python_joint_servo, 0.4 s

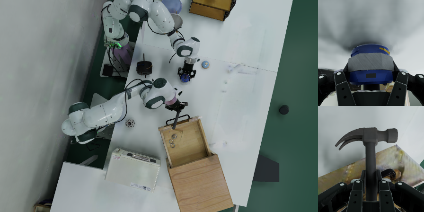R joints 17 9 15 -96 -35 115 -59, 621 -125 297, 46 -29 -84, 87 31 38, 21. L joints 16 35 -33 -108 -43 139 -67, 634 146 24, 4 -71 -70, 100 5 1, 72. Camera 503 -193 1554, -1 5 -100, 97 25 0
right.servo_j([0.305, 0.154, 0.255, -1.679, -0.614, 2.010, -1.027])
right.gripper.move(0.021)
left.servo_j([0.283, 0.613, -0.581, -1.882, -0.744, 2.423, -1.177])
left.gripper.move(0.072)

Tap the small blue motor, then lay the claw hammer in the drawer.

right.servo_j([0.115, 0.278, 0.220, -1.327, -0.049, 1.821, -1.144])
right.gripper.move(0.000)
left.servo_j([0.280, 0.610, -0.577, -1.886, -0.739, 2.417, -1.188])
left.gripper.move(0.033)
